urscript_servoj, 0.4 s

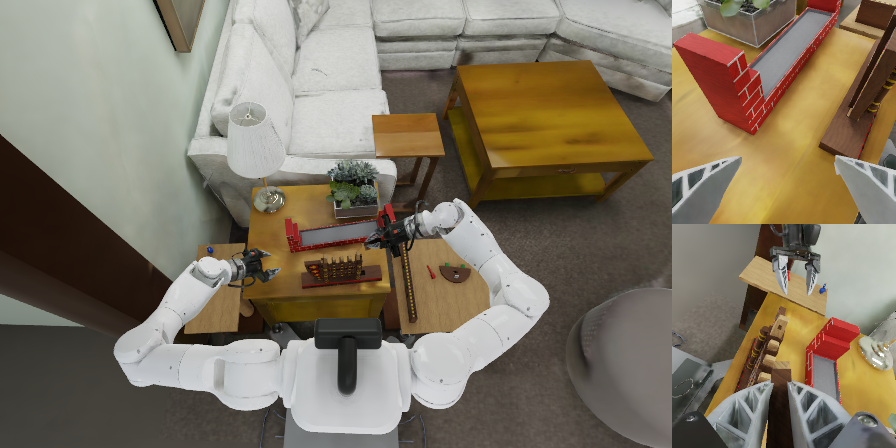R joints -19 -33 9 -81 36 -18 64, 448 -99 298, -1 79 -61, 91 26 32, 14. L joints 67 -13 -35 -89 -50 4 -33, 440 262 151, 45 -58 -68, -79 -62 0, 69. Camera -98 8 1389, 50 1 -87, 0 -100 -1
servoj([-0.3297, -0.5824, 0.1541, -1.4181, 0.6231, -0.3211, 1.1198]) # right
rq_move(222) # right
servoj([1.1735, -0.2353, -0.6134, -1.5497, -0.8708, 0.0692, -0.5816]) # left
rq_move(93) # left

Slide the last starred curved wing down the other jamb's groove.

servoj([-0.3886, -0.7057, 0.1305, -1.1078, 0.8086, -0.2880, 1.2951]) # right
rq_move(255) # right
servoj([1.1741, -0.2370, -0.6108, -1.5509, -0.8694, 0.0673, -0.5798]) # left
rq_move(92) # left
